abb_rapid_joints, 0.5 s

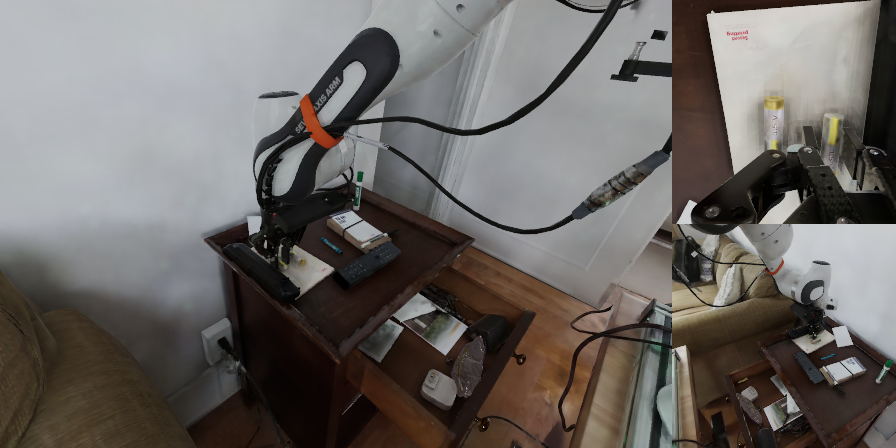R joints 7 54 4 -91 -6 145 14, 668 128 279, 0 1 -100, 1 100 1, 25. Camera 217 459 732, 57 -63 -53, -71 -70 8
MoveAbsJ [6.8,53.7,4.2,-90.9,-5.6,145.5,14.1], vmax, fine, tool0;
g_MoveTo 25.0;

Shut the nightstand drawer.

MoveAbsJ [6.1,42.7,4.8,-100.9,-5.1,143.2,13.8], vmax, fine, tool0;
g_MoveTo 24.6;
